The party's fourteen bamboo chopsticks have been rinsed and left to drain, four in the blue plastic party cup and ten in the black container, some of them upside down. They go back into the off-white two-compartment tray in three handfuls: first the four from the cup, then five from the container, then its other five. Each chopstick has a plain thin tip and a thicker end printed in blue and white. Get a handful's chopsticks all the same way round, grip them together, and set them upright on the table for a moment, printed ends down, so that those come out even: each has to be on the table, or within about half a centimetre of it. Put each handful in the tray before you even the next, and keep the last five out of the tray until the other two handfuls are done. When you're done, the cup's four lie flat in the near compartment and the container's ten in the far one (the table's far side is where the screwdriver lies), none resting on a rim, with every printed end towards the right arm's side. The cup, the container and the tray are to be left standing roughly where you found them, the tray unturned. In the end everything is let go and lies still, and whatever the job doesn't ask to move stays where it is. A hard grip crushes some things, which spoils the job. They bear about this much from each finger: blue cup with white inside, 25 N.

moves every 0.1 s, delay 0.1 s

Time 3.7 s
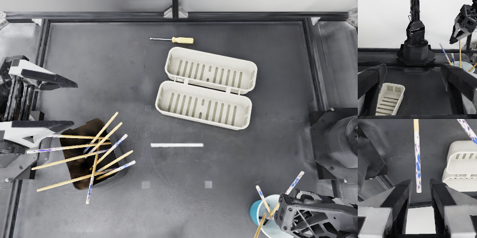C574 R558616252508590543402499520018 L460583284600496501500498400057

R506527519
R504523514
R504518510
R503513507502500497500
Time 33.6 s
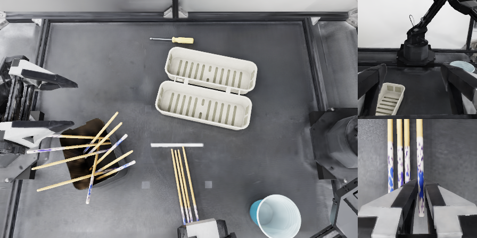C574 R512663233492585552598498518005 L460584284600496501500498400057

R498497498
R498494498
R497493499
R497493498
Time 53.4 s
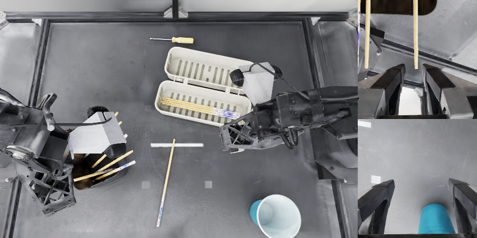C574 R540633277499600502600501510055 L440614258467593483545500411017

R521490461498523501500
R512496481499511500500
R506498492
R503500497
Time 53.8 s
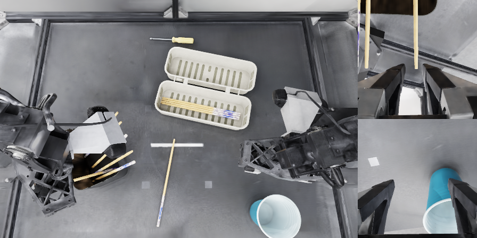C574 R547630265498600500598501481055 L440614258467593483545500411017

R502500498
R502501498
R502501498
hold
hold
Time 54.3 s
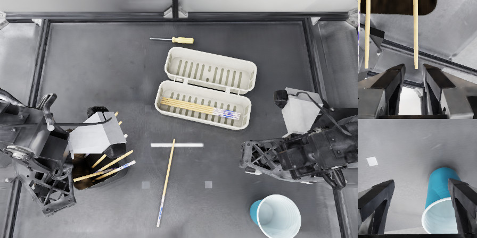C574 R547630265499600500598501482055 L440614258467593483545500411017

hold
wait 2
L494511495501501500500
L489522490
L485533487
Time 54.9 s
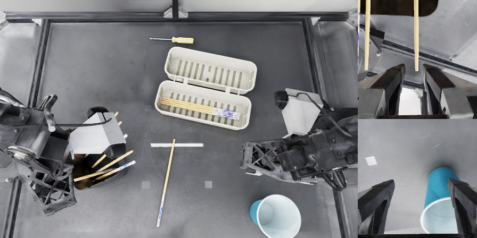C574 R547630265499600500598501482055 L439617258467593483545500411017

L483538486500502500500
L487530490
L491520494
L495510496
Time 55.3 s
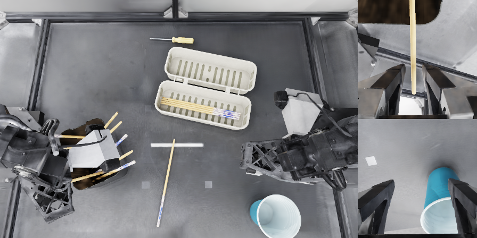C574 R547630265499600500598501482055 L435628255467593484544500410017

L497505497
L498502498500500500483
L498501499500500501483
L499501499500500501495
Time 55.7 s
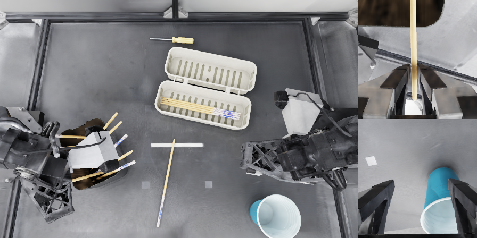C574 R547630265499600500598501482055 L434629254467593484544500410005

hold
L501495499
L504489499498500502500
L497471495497501503498
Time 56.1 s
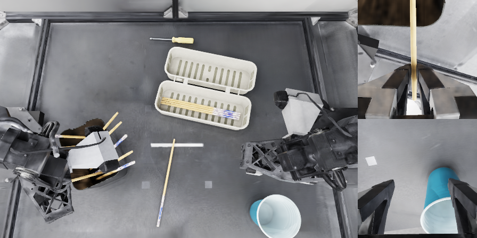C574 R547630265499600500598501482055 L434629254466593484544500410003

L490457491497501504498
L477441486498500503498
L469430481
L466428480499503499498
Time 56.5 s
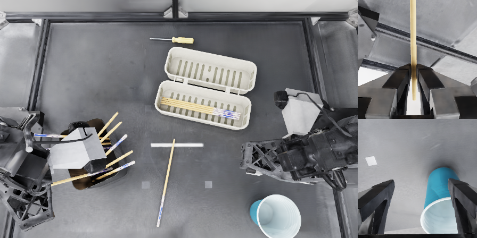C574 R547630265499600500598501482055 L428610251462591481545500411003

L467429480498504499498
L493450487496510497498
L518469494494515495498
L550496504491523492498
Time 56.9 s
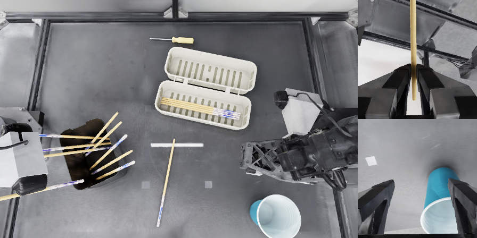C574 R547630265499600500598501482055 L421592246463591481537496407003

L570512511488529489498
L581525517486532487498
L582530519486533486498
L580535520485534485498
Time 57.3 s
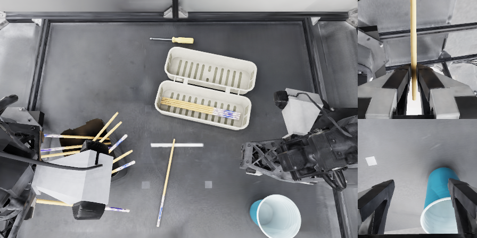C574 R547630265499600500598501482055 L444596249468592480497478403003

L577537521484535485498
L574541523483537483498
L571544525483538482498
L566549527482538480498
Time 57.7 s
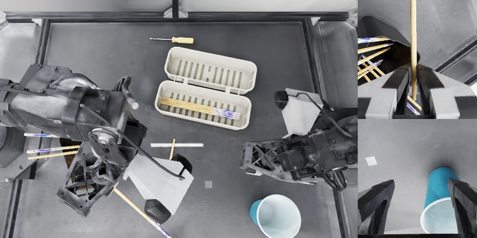C574 R547630265499600500598501482055 L470611257473593474447464423003

L561553528481539480498
L549560529480538479498
L540566530479538479498
L530569529480535477498
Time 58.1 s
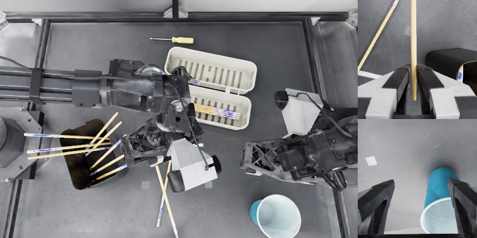C574 R547630265499600500598501482055 L489632267478591464410467471003

L523570527481532476498
L516560520486523479498
L511549514490516483498
L506531506494508490498
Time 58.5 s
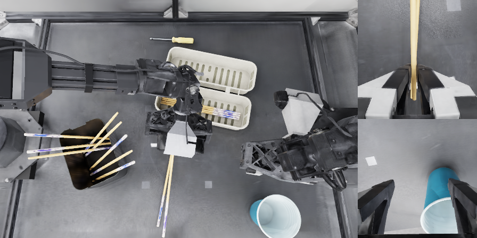C574 R547630265499600500598501482055 L496656276486587453401492514003

L502520501496503496498
L501508499
L500503499
hold
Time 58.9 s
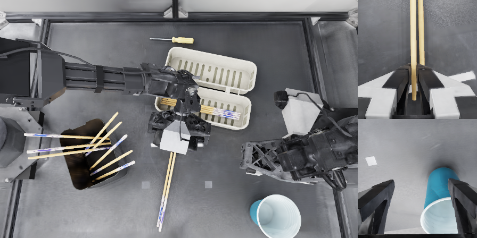C574 R547630265499600500598501482055 L497663277488586450402498520003

hold
L500498499
hold
hold
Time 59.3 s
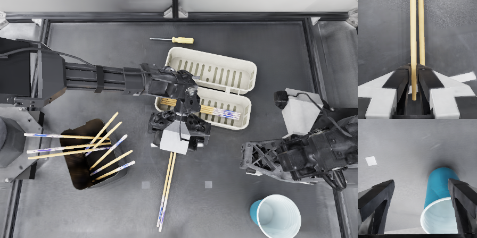C574 R547630265499600500598501482055 L497663277489586450402498520003

L501498501
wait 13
L500503500
L500505500
L501504500501499500515
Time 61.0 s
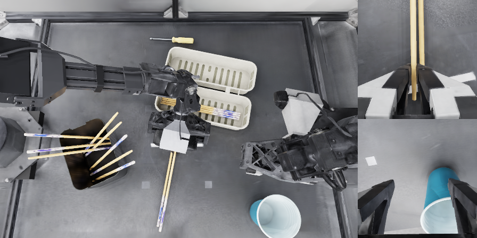C574 R547630265499600500598501482055 L497663277489585449402499519003

L500504500500499500515
L499504499500500500510
L498504499
L500491500500500500500
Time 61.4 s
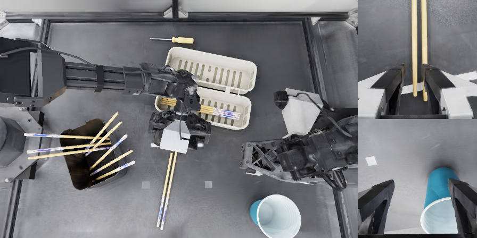C574 R547630265499600500598501482055 L498664277490586449402500519017

L503479500501499499500
L500460502502494501500
L499442503503488503500
L489429504504479509500
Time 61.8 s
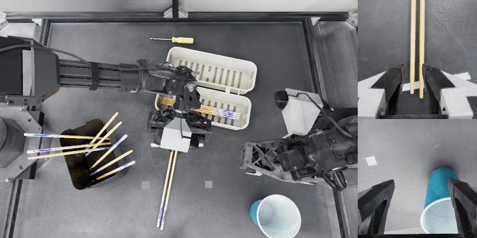C574 R547630265499600500598501482055 L497657277490586450401497514017

L481424505506472513500
L470424503508466514500
L462428499510463515500
L452436499513459515500
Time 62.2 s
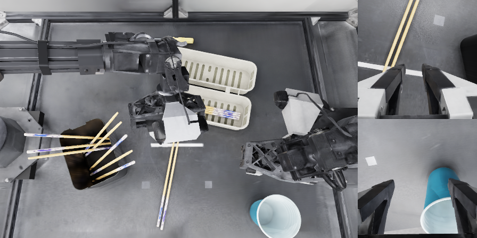C574 R547630265499600500598501482055 L490631278494588454405480475017

L444444498514457516500
L434459499516457516500
L427472500518457518500
L422488503519456518500
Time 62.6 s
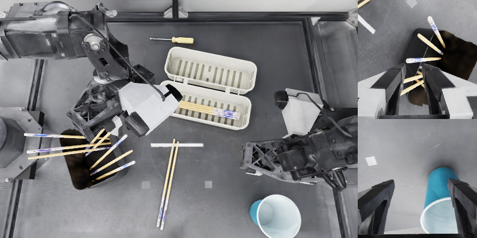C574 R547630265499600500598501482055 L470612279498595468441473424017

L420499504519457519500
L425512506519460519500
L429521508519462519500
L447521507515471515500
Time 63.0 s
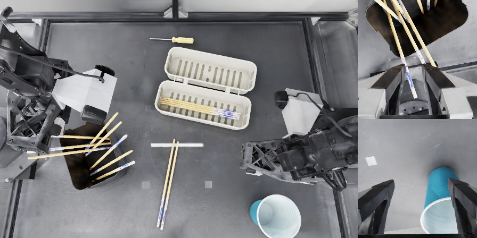C574 R547630265499600500598501482055 L442610281488598486498486401017

L462517505511481511500
L480512503507491507500
L492508502504497504500
L499506501502500503500
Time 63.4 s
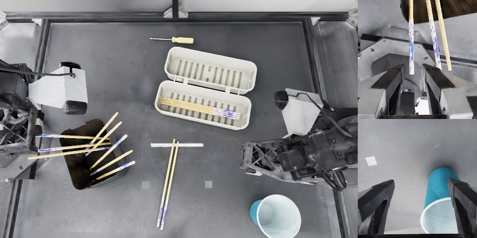C574 R547630265499600500598501482055 L430614282481598494522498402017

L500505501
L501505501
L501505501
L501505501
L501503500
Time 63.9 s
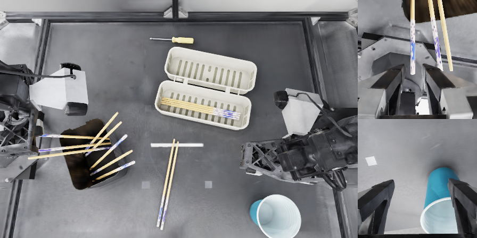C574 R547630265499600500598501482055 L430615282480598495522499402017

hold
hold
hold
hold
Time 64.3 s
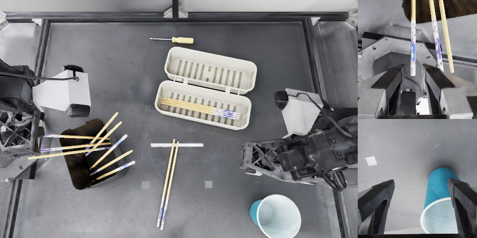C574 R547630265499600500598501482055 L430616283478598495522500402017

L495509499500501499500
L490518498
L487528497
L487533497500501498500
L491526498
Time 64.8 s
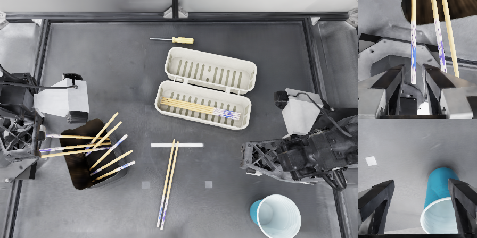C574 R547630265499600500598501482055 L426623282478598495521500402017

L495517498
L498508499
L499503500
L500500500500500500484
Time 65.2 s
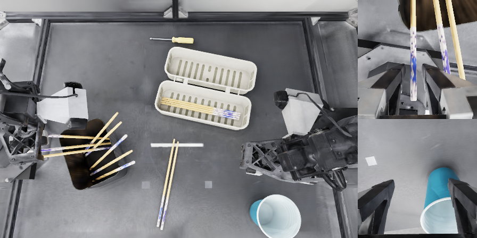C574 R547630265499600500598501482055 L425629282479598496520500402017

L499500500500500500484
L499500500500500500495
hold
L502495500500500502500
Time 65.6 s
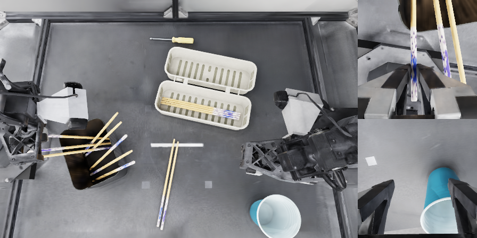C574 R547630265499600500598501482055 L425629282479598496520500402005

L504490500499500504500
L498470499499500504497
L490453497499500503497
L477436494
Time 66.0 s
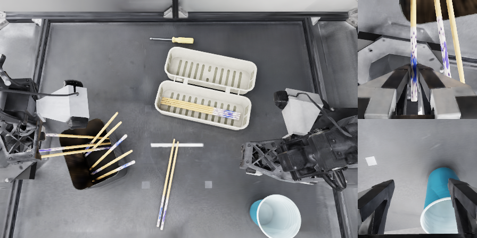C574 R547630265499600500598501482055 L424623282475597496520501402004

L467427492
L470427490501499498497
L477431490503497497497
L512451487510490495497
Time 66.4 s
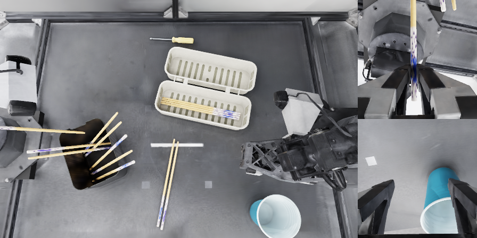C574 R547630265499600500598501482055 L414599279475597496523502403004

L541469485516484494497
L567490482522479491497
L579503480525477488497
L582514477525478485497
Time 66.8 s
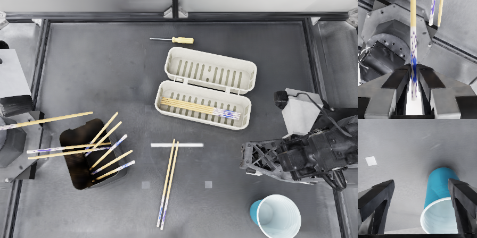C574 R547630265499600500598501482055 L428590274482598512545519413004

L581521474525479483497
L577529471523482482497
L573534469521485481497
L567540468518487481497
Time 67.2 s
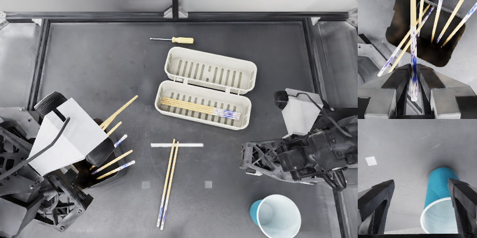C574 R547630265499600500598501482055 L455600264493592538570532436004

L563545467517487481497
L555551467514487482497
L548557468512487483497
L541561469510487483497
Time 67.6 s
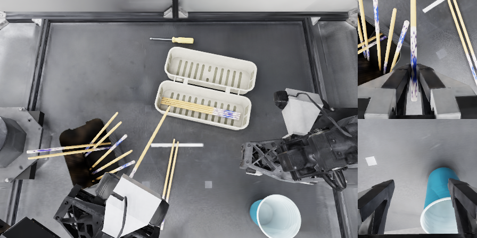C574 R547630265499600500598501482055 L476619252503583556586526457004

L537564470508487483497
L531566472506488483497
L528567473504489483497
L521555479502492485497
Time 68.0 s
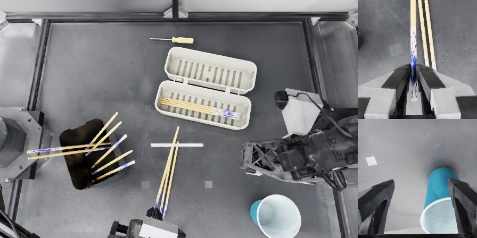C574 R547630265499600500598501482055 L487646242507576565596513475005

L515544485501495488497
L510525491500498492497
L507513495500499495497
L506500497499500497497
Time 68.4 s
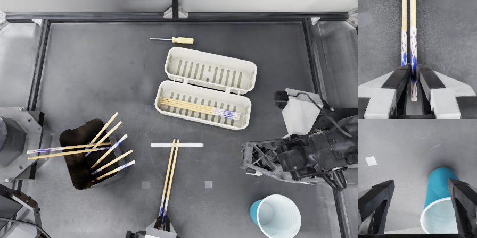C574 R547630265499600500598501482055 L491664238510573567598503482005

L506494498
L505490498
L505489498
L505490499
L505490499
L504491499
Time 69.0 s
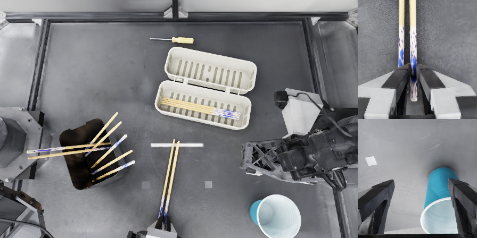C574 R547630265499600500598501482055 L491665238511573567598502482005

L503491498
L502493499
L502493500
L502493500
